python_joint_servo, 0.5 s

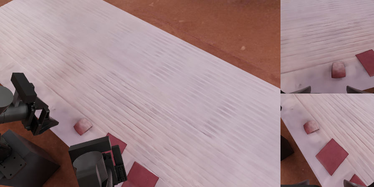R joints 53 71 47 -22 0 -1, 191 -51 103, 41 55 -73, 81 -59 1, 72. L joints -39 44 39 -39 -20 -18, 200 202 132, 73 -16 -66, -21 -98 0, 74. Camera 183 -193 698, 41 32 -86, 62 -79 0
right.servo_j([0.928, 1.247, 0.820, -0.390, -0.003, -0.012])
right.gripper.move(0.072)
left.servo_j([-0.679, 0.769, 0.678, -0.686, -0.341, -0.316])
left.gripper.move(0.074)

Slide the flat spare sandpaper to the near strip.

right.servo_j([0.935, 1.220, 0.837, -0.397, -0.006, 0.002])
right.gripper.move(0.071)
